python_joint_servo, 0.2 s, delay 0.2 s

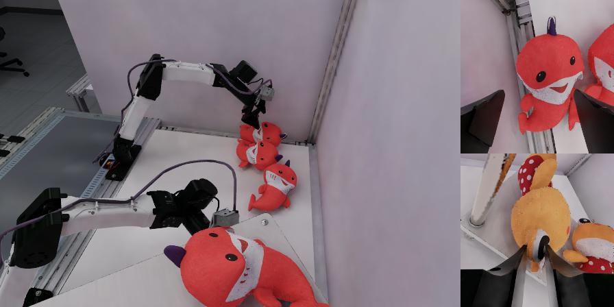R joints 37 127 99 -13 71 6, 498 -134 142, 76 -61 -22, -42 -72 55, 22. L joints 26 124 109 -29 21 32, 533 514 137, 76 -3 -65, -19 -97 -17, 90. Camera 561 -398 807, -12 71 -69, 99 17 0
right.servo_j([0.637, 2.220, 1.734, -0.234, 1.233, 0.096])
right.gripper.move(0.022)
left.servo_j([0.449, 2.159, 1.902, -0.508, 0.369, 0.562])
left.gripper.move(0.090)

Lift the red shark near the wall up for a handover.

right.servo_j([0.625, 2.229, 1.734, -0.309, 1.266, 0.097])
right.gripper.move(0.000)
left.servo_j([0.451, 2.168, 1.910, -0.514, 0.361, 0.557])
left.gripper.move(0.091)
